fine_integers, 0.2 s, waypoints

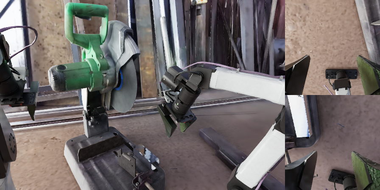R 218 -166 210, 45 14 -88, 28 -96 -1, 63. L 274 355 311, 49 1 -87, -1 -100 -1, 87. Camera -321 118 577, 90 -26 -35, -27 -96 1
21817,-16554,21013,-29399,-4161,-7377,6329,27438,35524,31116,-30302,148,-7877,8700

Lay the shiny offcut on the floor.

21657,-14022,20185,-29173,-3912,-8177,6304,27437,35524,31116,-30302,148,-7877,8700
